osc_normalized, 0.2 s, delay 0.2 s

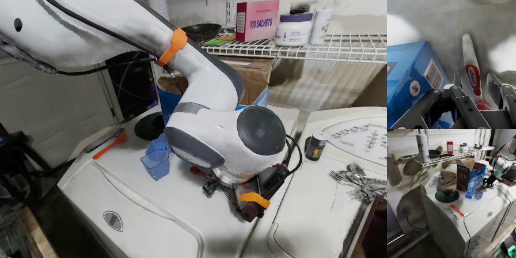R 513 -285 19, 35 41 -85, -94 22 -28, 34. Camera 189 -485 453, 63 55 -55, 62 -78 -8

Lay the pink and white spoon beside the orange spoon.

[0.002, -0.001, 0.000, 0.000, 0.000, 0.000, 0.18]
